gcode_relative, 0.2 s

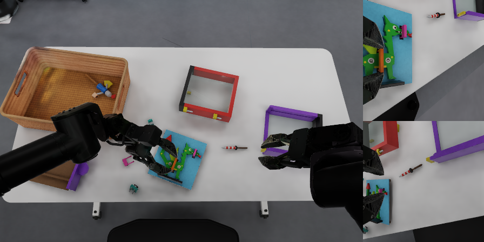R 355 -243 158, 16 45 -88, -94 33 1, 31. L 347 11 43, -23 -66 -72, -94 34 0, 42. Camera 146 -6 872, 39 -1 -92, 2 -100 2

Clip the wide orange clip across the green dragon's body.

T1 G91 G1 X0.0 Y0.0 Z0.0 A0.0 B0.0 C0.0 S30.7
T2 G91 G1 X-0.9 Y0.3 Z-5.3 A0.0 B0.0 C0.0 S0.0
